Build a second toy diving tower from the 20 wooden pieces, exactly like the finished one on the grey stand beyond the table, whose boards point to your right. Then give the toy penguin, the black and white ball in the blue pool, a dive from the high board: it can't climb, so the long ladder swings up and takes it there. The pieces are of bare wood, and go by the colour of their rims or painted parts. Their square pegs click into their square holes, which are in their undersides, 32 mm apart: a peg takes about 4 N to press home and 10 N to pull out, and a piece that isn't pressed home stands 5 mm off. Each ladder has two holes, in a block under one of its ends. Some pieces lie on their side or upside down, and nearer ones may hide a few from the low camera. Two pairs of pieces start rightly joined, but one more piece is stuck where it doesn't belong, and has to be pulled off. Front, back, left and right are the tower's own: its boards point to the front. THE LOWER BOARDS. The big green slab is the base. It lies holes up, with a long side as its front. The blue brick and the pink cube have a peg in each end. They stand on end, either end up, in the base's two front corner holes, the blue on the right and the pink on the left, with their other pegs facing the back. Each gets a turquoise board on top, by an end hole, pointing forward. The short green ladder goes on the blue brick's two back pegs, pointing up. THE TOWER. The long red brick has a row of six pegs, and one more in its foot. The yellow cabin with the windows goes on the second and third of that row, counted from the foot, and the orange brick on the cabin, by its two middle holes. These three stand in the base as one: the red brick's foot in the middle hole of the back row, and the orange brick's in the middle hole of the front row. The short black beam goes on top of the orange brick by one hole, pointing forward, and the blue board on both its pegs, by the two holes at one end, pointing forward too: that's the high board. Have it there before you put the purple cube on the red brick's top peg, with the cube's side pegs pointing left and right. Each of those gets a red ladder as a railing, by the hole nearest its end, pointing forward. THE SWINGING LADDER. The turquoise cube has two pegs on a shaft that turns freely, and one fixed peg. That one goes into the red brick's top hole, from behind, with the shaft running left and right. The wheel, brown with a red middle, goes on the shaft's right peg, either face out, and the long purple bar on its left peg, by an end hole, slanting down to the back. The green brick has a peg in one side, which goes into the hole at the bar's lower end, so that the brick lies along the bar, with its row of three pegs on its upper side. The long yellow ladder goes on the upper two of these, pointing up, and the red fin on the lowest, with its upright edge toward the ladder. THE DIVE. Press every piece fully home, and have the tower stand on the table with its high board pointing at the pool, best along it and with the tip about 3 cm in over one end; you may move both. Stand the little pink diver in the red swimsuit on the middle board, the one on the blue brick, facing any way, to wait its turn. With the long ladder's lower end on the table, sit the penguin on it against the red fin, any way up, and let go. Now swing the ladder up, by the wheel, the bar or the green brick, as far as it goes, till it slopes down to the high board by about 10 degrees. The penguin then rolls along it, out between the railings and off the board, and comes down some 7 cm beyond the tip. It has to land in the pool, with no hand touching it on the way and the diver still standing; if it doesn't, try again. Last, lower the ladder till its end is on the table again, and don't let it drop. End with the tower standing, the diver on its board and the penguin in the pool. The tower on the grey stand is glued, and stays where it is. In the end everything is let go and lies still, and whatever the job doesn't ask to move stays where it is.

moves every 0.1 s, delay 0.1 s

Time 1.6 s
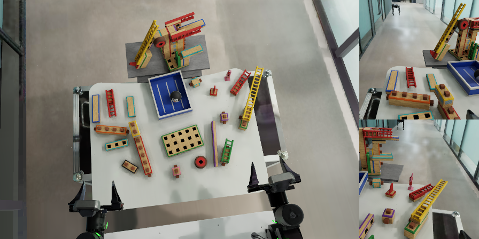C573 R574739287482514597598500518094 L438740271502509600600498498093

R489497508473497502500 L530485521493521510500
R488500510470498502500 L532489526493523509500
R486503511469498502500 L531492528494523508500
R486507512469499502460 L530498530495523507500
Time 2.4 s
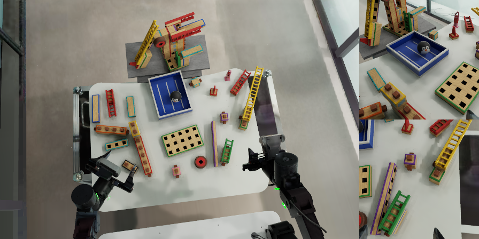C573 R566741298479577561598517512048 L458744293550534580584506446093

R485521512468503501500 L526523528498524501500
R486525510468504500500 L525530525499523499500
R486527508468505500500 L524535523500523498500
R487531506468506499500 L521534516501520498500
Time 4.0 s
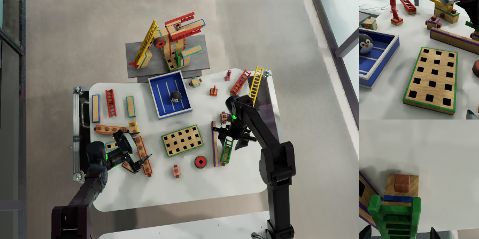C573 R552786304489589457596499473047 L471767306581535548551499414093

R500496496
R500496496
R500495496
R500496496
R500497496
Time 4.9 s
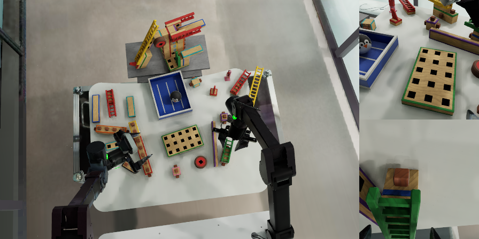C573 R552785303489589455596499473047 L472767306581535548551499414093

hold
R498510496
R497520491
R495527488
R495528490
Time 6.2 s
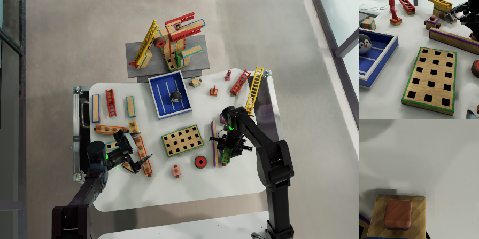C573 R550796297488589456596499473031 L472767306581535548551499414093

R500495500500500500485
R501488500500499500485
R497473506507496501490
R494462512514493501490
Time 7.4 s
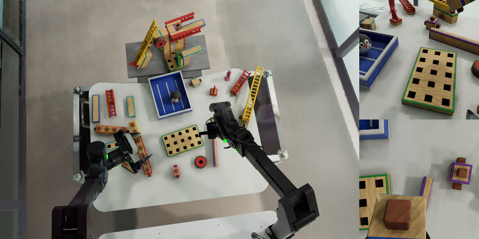C573 R535766325481585550597510520031 L472767306581535548551499414093

R472503528533495502490
R470508521531496503490
R471514509528497504490
R473515502527498505490
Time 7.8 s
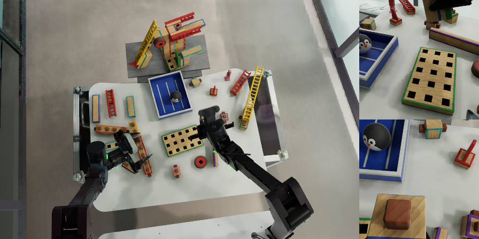C573 R525774330475564573595502530031 L472767306581535548551499414093

R479515500521500506490
R486515500517501506490
R494511504511502504490
R499508506508502503490
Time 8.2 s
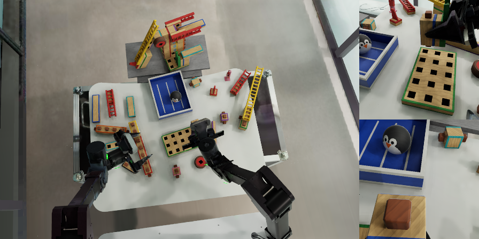C573 R519783327472550582595501532031 L472767306581535548551499414093

R500500506506502502490
R500496505505501502490
R501494505504501501490
R501495504504501501490
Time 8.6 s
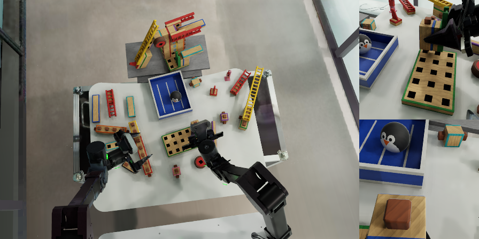C573 R519784328471548583595501532031 L472767306581535548551499414093

R501495504503501501490
R500495504503501501490
R501496503
R501497502
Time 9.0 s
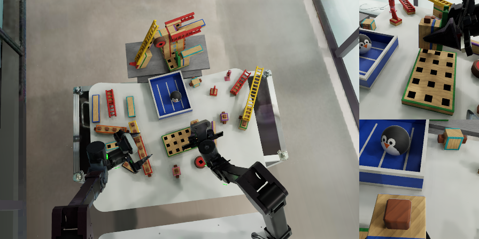C573 R518784329471547584595501532031 L472767306581535548551499414093

R500498501
hold
hold
hold
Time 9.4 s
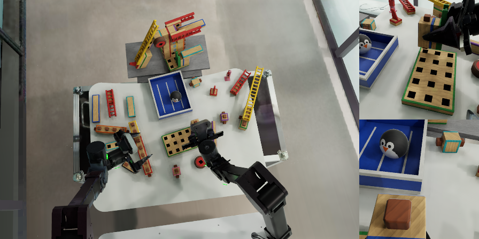C573 R519783329472546584595501531031 L472767306581535548551499414093

R499503499
R499507497
R499507497
R499504498
R499503499499500500490
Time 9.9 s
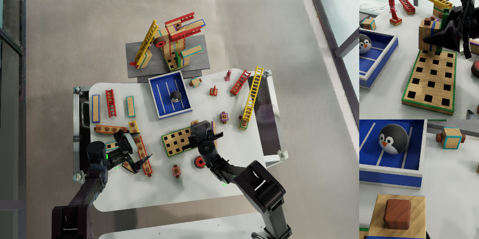C573 R519785328472546584595501531031 L472767306581535548551499414093

R500505499
R500506499
R500507498
R500507499
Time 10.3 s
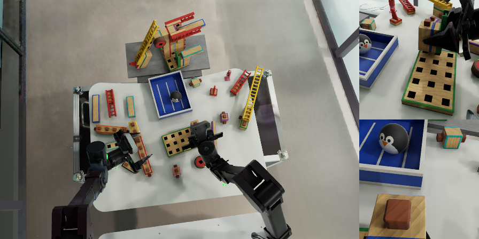C573 R518786329472545585595501531031 L472767306581535548551499414093

R500507499
R500507498
R500507497
R501507497
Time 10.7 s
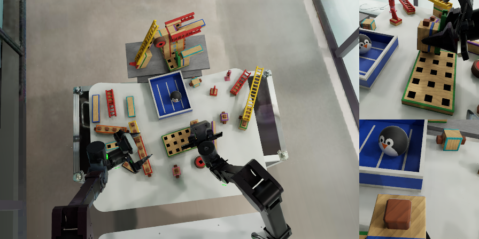C573 R518786329472544585595501531031 L472767306581535548551499414093

R501507497
R501506497
R500506497
R501506497
R501506497
R501505497
R501505497
R501505498
R500495500500500500490
R499485501501500501490
R500488498
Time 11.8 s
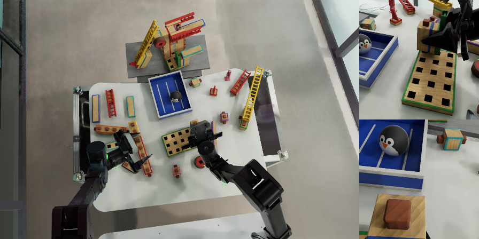C573 R518786329472546584595501532031 L472767306581535548551499414093

R499490498
R498494500502500502490
R499498501501500501490
R499499502
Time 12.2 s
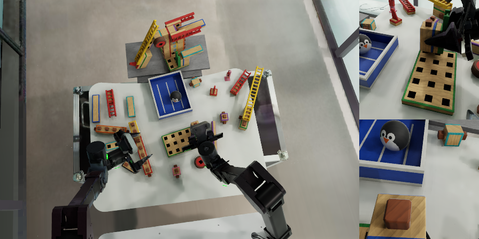C573 R519786328472547584595500532031 L472767306581535548551499414093

R499500502
R499502502
R500504501
R500504501
R500504500
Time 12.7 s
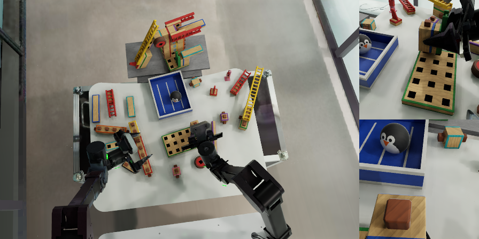C573 R519788328472547584595501532031 L472767306581535548551499414093

R498498502
R499497502
R499497502
R499497502
R499496502
R499496502
R499497501
R499497501
R499497501
R499497501
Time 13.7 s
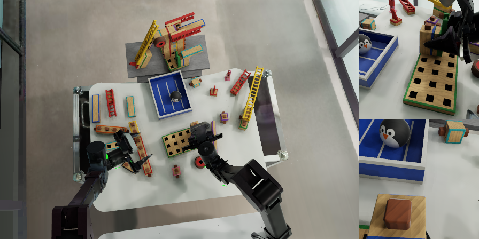C573 R518788328472547584595501532031 L472767306581535548551499414093

R499498501
hold
hold
R502508497498500499490
R503516494496500497490
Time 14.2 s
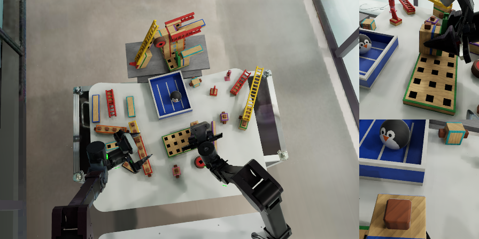C573 R518788328472546584595501532031 L472767306581535548551499414093

R505522491494499496490
R507526489492499494490
R507523490493499494490
R506522490493499494490
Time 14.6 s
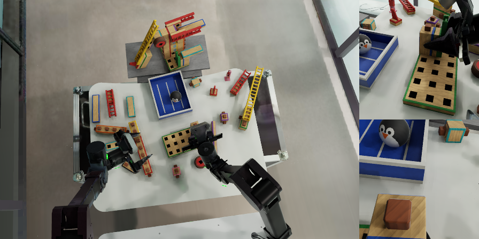C573 R518789328472546584595501531031 L472767306581535548551499414093

R503511495497500498490
R500499501500501500490
hold
R501502499
R501503499
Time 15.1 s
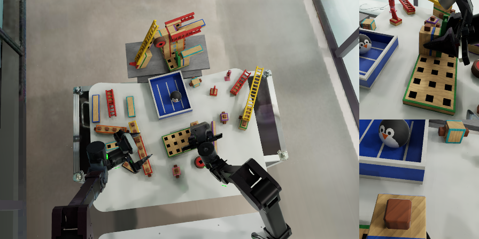C573 R518789328472546584595501531031 L472767306581535548551499414093

R501503499
R501502499
R501502499
R501503499
R501503499
R501502499
R501502499500500500523
R501502499500500500523
R500500500500500500517
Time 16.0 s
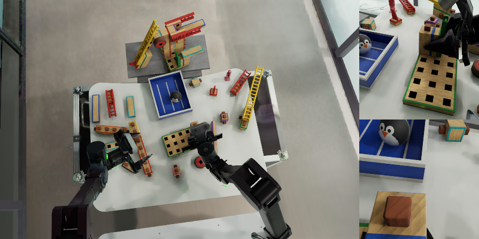C573 R519791327472548583595500532050 L472767306581535548551499414093

R498493502
R498493503
R499494502
R499494502
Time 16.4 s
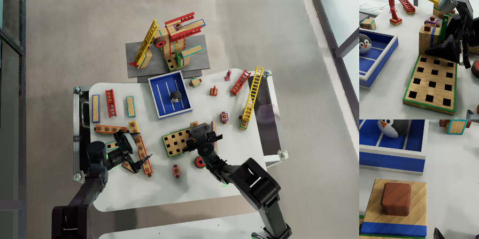C573 R519791327472548583595500532053 L472767306581535548551499414093

R500491497 L496502503500499501500
R502489492 L492503506499499503500
R507486477 L482508513499498508500
R513484465500500498500 L474513518498498511500
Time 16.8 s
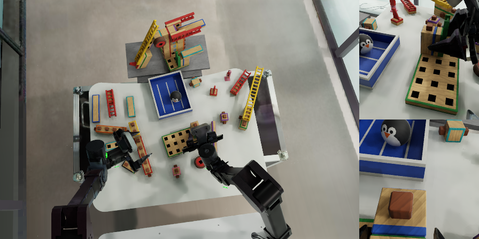C573 R520786324471546584595501532053 L469767309580537548551501414093

R517492464500490478500 L464518519496498516500
R520502469501481459500 L458521517495499518500
R521513471500473447500 L454522510494502519462
R521517471499469444500 L454523504492505519462
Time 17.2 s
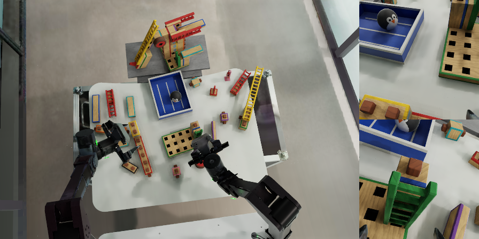C573 R525783312474556579581468549053 L454773317570554547552508415081

R519513474499465445500 L455521495490508518475
R516510475498463447500 L455521489490511517493
R511503476497460449500 L456520480488514514500
R508497477497458451500 L458519474487516512500
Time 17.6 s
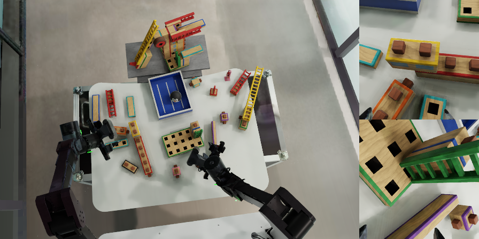C573 R531785303482571568520435573053 L437779317561572533540508409056

R502489479497455453500 L472519474489515508500
R497483480497454454500 L485520476491514505500
R488476479497452456500 L499517485494509502500
R484474478497451458500 L507514493497504501500
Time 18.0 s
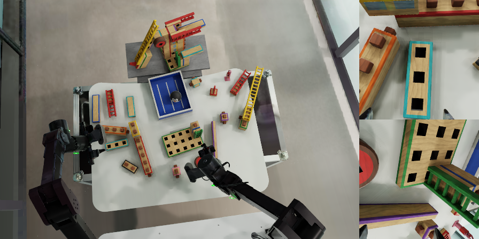C573 R527776298487581558446446564053 L429785310560579516526501403056

R473483471498449460500 L506507497
R465493466498448462500 L504504497
R458514460498453467500 L500502497
R457527459499458471500 L500502496
